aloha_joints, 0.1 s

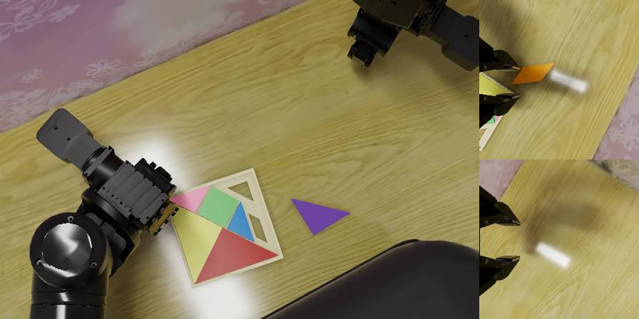R joints -86 -29 146 -78 64 -33 7, 391 -281 61, 0 0 -100, -52 85 0, 50. L joints -5 14 -30 -87 98 38 82, 330 89 37, 2 1 -100, 39 -92 0, 36. Camera 177 25 1080, 14 -7 -99, -45 -89 0
[-0.079, 0.244, -0.522, -1.515, 1.715, 0.661, 1.436, 0.34, -1.498, -0.513, 2.546, -1.363, 1.122, -0.570, 0.116, 0.46]

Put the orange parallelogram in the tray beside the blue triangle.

[-0.125, 0.280, -0.536, -1.446, 1.778, 0.566, 1.406, 0.34, -1.498, -0.513, 2.546, -1.363, 1.122, -0.570, 0.116, 0.46]
